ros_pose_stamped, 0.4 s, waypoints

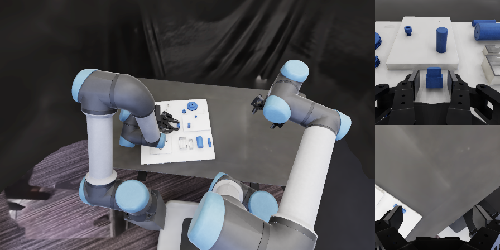R 334 -250 306, 0 2 -100, -68 -73 -1, 85. L 425 133 27, 13 -86 -50, -99 -15 0, 35. Camera -151 37 1080, 48 3 -87, 8 -100 1
right_pose: {position: {x: 0.3341, y: -0.2499, z: 0.3059}, orientation: {x: -0.931, y: 0.365, z: 0.003, w: 0.007}}
right_gripper: {position: 0.0849}
left_pose: {position: {x: 0.4254, y: 0.1327, z: 0.0268}, orientation: {x: 0.657, y: -0.565, z: 0.379, w: 0.325}}
left_gripper: {position: 0.0350}

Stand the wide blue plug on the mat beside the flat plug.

left_pose: {position: {x: 0.4255, y: 0.1324, z: 0.0266}, orientation: {x: 0.657, y: -0.565, z: 0.378, w: 0.324}}
left_gripper: {position: 0.0002}
